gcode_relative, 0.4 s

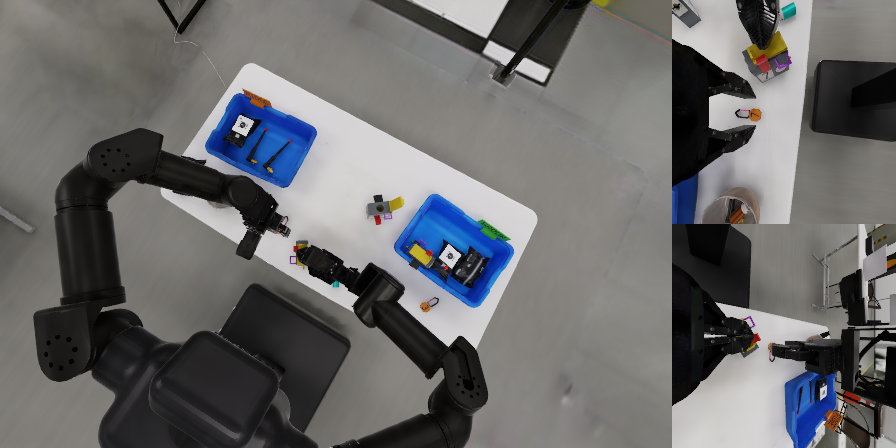R 315 62 92, -2 72 -70, 100 4 1, 0. L 340 178 55, -3 -4 -100, -12 99 -4, 52. Camera 292 -82 1152, 15 9 -98, 52 -85 0

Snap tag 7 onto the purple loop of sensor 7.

T2 G91 G1 X0.8 Y1.6 Z-3.0 A1.4 B-1.4 C-4.3 S51.9
